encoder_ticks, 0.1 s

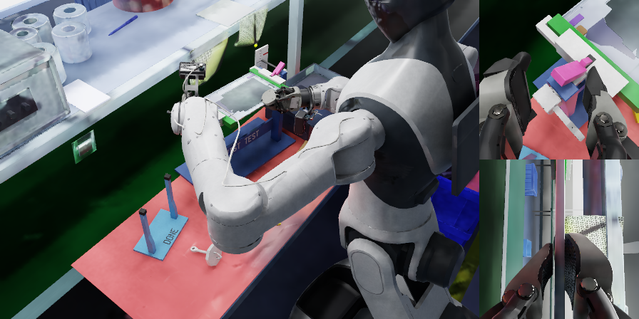R joints -81 -62 61 -119 -155 -14 -15, 408 15 297, 60 80 0, -1 0 100, 8. L joints 10 -5 -15 -118 7 -12 -23, 472 225 374, 65 -60 -47, -70 -71 -6, 40. Camera -311 890 1140, 49 -52 -69, -73 -69 0
1126,1348,2743,689,280,1885,1880,8,2165,1992,1873,707,2126,1910,1782,40

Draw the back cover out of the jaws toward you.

1111,1375,2722,663,288,1896,1910,0,2188,2000,1891,720,2233,1855,1894,40
